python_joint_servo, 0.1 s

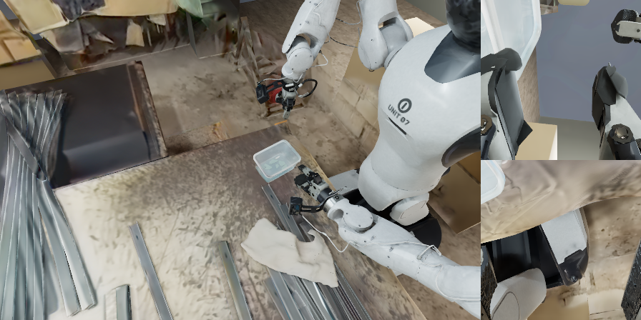R joints -94 57 77 -135 71 24 24, 259 -340 194, 7 -3 -100, -26 -97 1, 79. L joints 34 -52 8 -100 -46 -19 -5, 305 -83 137, 19 -97 -15, 3 -14 99, 40. Camera 679 321 909, -20 -55 -81, -94 34 0
right.servo_j([-1.638, 0.992, 1.336, -2.360, 1.237, 0.426, 0.419])
right.gripper.move(0.079)
left.servo_j([0.598, -0.900, 0.135, -1.742, -0.799, -0.336, -0.092])
left.gripper.move(0.040)

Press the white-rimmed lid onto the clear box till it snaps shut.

finish()
